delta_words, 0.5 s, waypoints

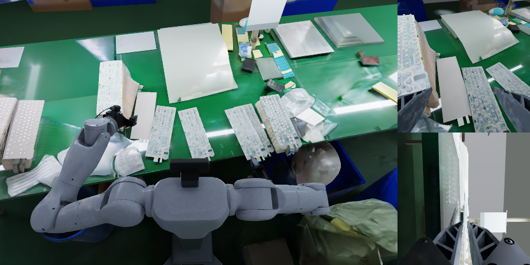R 308 1181 544, -32 -1 95, 1 -100 -1, 5. L -313 934 641, 22 60 77, 97 -3 -25, 83. Camera 1216, 2 86 51, 100 -2 0

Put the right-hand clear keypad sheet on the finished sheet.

R right 48 down 21 away 6 cw 3 tipright 1 close 5
